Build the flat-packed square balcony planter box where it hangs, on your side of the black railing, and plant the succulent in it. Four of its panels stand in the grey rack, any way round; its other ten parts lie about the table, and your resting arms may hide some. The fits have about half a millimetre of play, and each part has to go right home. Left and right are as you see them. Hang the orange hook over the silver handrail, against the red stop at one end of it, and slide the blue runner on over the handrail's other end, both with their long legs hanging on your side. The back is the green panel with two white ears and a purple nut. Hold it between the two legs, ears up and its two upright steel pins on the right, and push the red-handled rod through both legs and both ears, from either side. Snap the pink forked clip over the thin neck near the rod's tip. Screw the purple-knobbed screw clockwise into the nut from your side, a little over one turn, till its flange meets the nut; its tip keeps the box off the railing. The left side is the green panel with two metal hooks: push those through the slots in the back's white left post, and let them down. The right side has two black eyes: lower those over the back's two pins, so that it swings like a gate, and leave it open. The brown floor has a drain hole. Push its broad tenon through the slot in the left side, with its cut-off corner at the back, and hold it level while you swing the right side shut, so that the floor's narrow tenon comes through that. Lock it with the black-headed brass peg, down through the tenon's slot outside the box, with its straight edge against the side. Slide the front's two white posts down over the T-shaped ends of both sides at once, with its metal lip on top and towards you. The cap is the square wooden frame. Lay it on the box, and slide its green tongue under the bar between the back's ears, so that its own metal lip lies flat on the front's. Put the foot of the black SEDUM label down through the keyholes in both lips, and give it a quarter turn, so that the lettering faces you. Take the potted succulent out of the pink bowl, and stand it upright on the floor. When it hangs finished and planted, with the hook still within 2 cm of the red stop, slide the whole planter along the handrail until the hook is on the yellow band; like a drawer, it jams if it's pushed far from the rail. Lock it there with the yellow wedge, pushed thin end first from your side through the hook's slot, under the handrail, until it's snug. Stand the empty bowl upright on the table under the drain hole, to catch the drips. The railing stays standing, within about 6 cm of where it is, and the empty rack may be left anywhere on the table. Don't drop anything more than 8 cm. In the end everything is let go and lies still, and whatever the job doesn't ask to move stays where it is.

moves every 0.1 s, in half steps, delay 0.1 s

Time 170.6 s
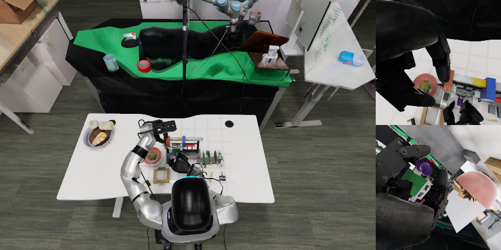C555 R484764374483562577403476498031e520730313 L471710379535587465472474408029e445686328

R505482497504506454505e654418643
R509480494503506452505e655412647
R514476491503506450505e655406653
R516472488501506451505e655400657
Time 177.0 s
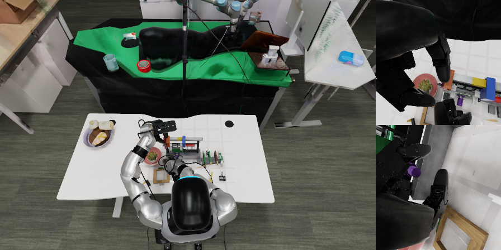C555 R489766368570547554446584498032e508711324 L471710379535587465472474408029e445686328

R499502515519488495500e525490527
R494500512518486500500e533484537
R493492512519486504500e546472557
R486484511518486508500e560452583
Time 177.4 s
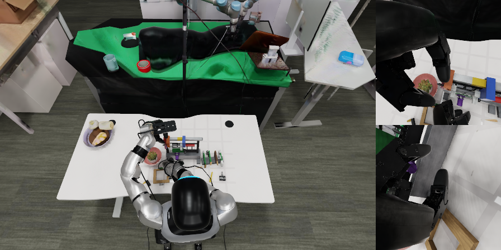C555 R489768368566540564448585501032e508715320 L471710379535587465472474408029e445686328

R481478506517486510500e567428602
R484476504517488510500e576414624
R490474502517490510500e589402644
R500500500500500500500
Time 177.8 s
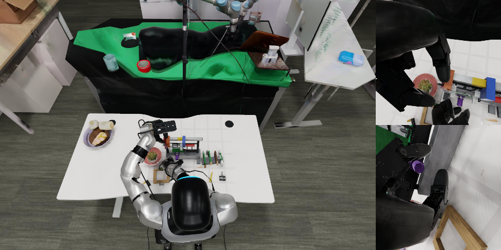C555 R488767369560540570442582503032e507719315 L471710379535587465472474408029e445686328

R500500500500500500500
R486510485495496503500
R503500503
R508502506
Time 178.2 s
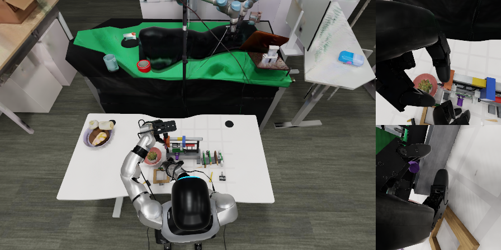C555 R488768369560540569443582501032e508720315 L471710379535587465472474408029e445686328

R508502506
R505498505
R503496503
R501496504
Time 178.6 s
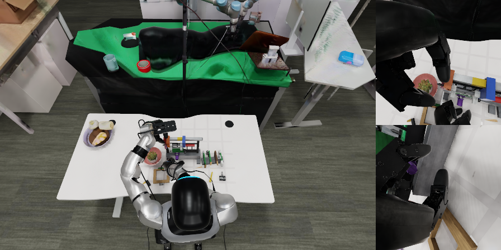C555 R489768369559542569442582501032e508720315 L471710379535587465472474408029e445686328

hold
hold
R499496502
R499496502
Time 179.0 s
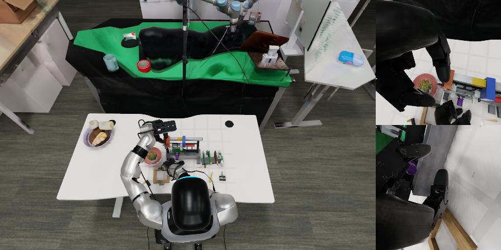C555 R489768369559542569442582501032e508720316 L471710379535587465472474408029e445686328

R496490499504516499500
R488482494505530497500
R482484486504540499500
R482492477500542500500
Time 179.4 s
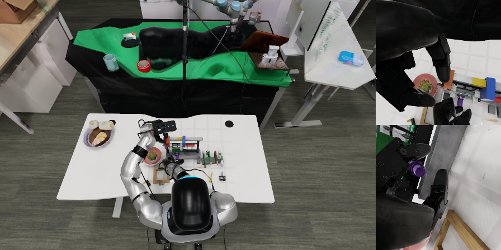C555 R487764370569535564445583513032e507716318 L471710379535587465472474408029e445686328

R491492471501542504500
R496502472497528505500
R498506482495516505500e501492506
R500506492495506503500e504492509
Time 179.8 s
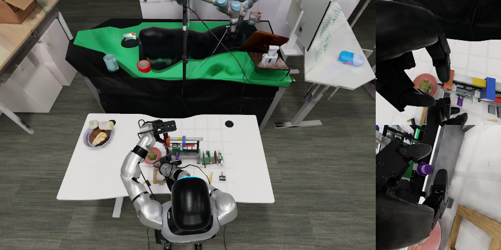C555 R485762368578534553448582524032e506712321 L471710379535587465472474408029e445686328

R501504496
hold
hold
hold
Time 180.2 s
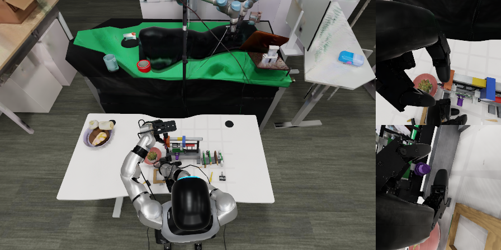C555 R485763367578536550447582523032e506712322 L471710379535587465472474408029e445686328

hold
hold
hold
R494500499500496498500
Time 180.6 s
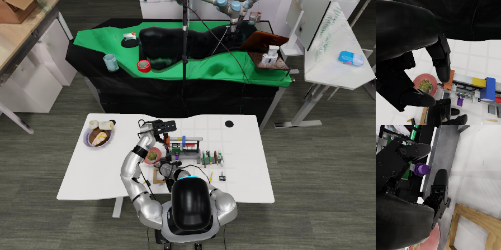C555 R485763367579536550447582523032e506711322 L471710379535587465472474408029e445686328

R491498498500492498500
R493498497
hold
hold
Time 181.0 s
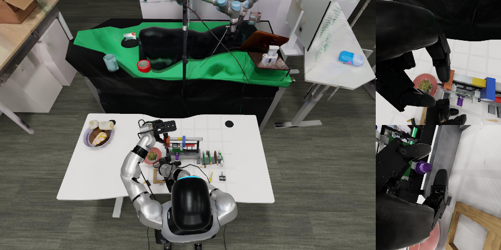C555 R485762367578536552447582522032e506711322 L471710379535587465472474408029e445686328

hold
hold
R502502501493494497500
R502502501493494497500
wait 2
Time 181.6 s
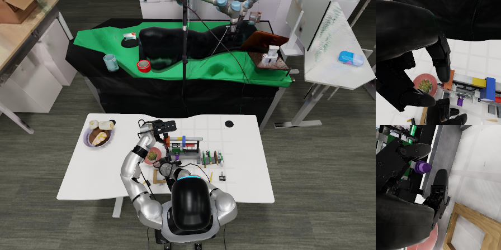C555 R485763367576536553448583518032e507710323 L471710379535587465472474408029e445686328

hold
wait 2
R502500500493488496500
R504500499487476489500
R503502495480468486500
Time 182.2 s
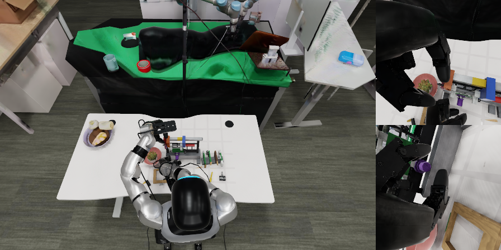C555 R485762367575536556449585514032e507710324 L471710379535587465472474408029e445686328

R504504491478466487500
R502506489484478491500
R502504491491490496500
R503502495
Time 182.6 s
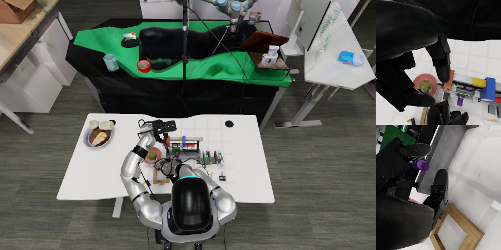C555 R487762366568537564454589498032e509705328 L471710379535587465472474408029e445686328

R503500493
R503498493
R504498491
R496500493505498511500
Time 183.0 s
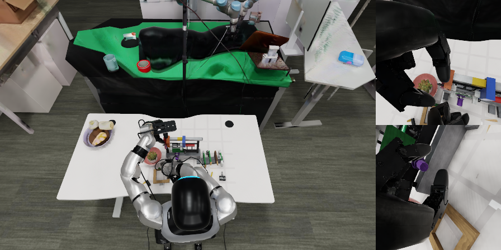C555 R487762366567537565455589497032e511704330 L471710379535587465472474408029e445686328

R491502496509496522500
R483502496511494528500
R481502498513492530500
R477500499514490532500
